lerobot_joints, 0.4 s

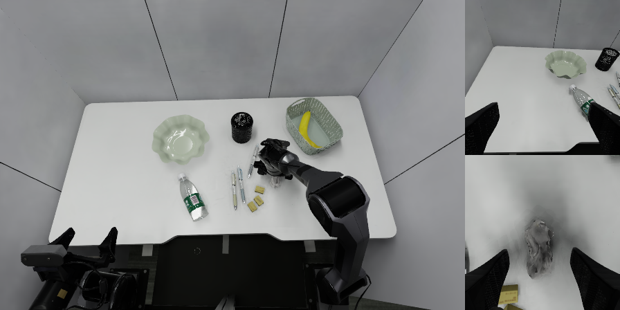R joints 28 118 -71 -21 50 56, 351 -185 42, 11 -21 -97, -27 -95 18, 68. L joints -7 0 -31 7 62 -10, 114 309 281, 88 -5 -47, -2 -100 7, 100. Camera 17 -36 899, 43 1 -90, -2 -100 -2
{"right_j1.pos": 28.2, "right_j2.pos": 118.3, "right_j3.pos": -71.2, "right_j4.pos": -20.6, "right_j5.pos": 50.1, "right_j6.pos": 56.3, "right_grip.pos": 69, "left_j1.pos": -7.3, "left_j2.pos": 0.5, "left_j3.pos": -30.9, "left_j4.pos": 6.9, "left_j5.pos": 61.6, "left_j6.pos": -10.3, "left_grip.pos": 100}

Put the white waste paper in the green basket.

{"right_j1.pos": 27.5, "right_j2.pos": 120.3, "right_j3.pos": -70.5, "right_j4.pos": -21.6, "right_j5.pos": 47.3, "right_j6.pos": 57.5, "right_grip.pos": 69, "left_j1.pos": -7.3, "left_j2.pos": 0.5, "left_j3.pos": -30.9, "left_j4.pos": 6.9, "left_j5.pos": 61.6, "left_j6.pos": -10.3, "left_grip.pos": 100}
